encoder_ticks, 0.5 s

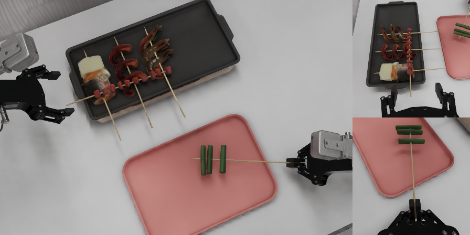R joints -14 81 -45 -122 30 4 6, 236 -164 52, 35 62 -70, 90 -43 8, 2. L joints -71 47 85 -56 -41 -3 -73, 497 211 175, 2 -72 -70, -100 -3 0, 70. Camera 153 123 913, 29 -12 -95, -38 -93 0
1892,2967,1540,661,2394,2093,2120,2,1239,2588,3010,1406,1578,2009,1218,70

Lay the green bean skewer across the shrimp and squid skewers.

1924,2984,1573,638,2425,2121,2159,0,1237,2588,3014,1406,1576,2008,1220,70
